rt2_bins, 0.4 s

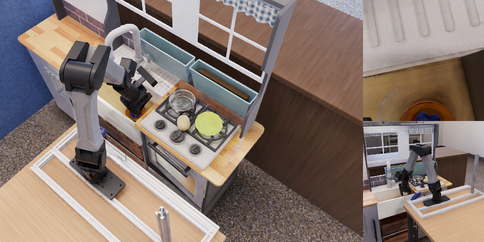R 294 124 -70, 38 -7 -92, -20 -98 0, 39. Camera -163 -485 982, 43 34 -84, 63 -78 0

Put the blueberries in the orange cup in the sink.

0 128 128 137 128 128 128 68
